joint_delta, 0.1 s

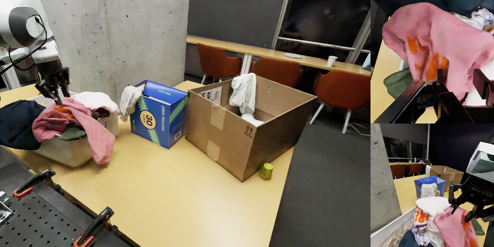R joints 10 14 18 -129 -12 152 103, 515 281 268, 16 7 -98, 90 40 17, 44. Camera 169 -445 612, 73 43 -52, 54 -84 7

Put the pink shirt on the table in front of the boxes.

R502507495491492516506501
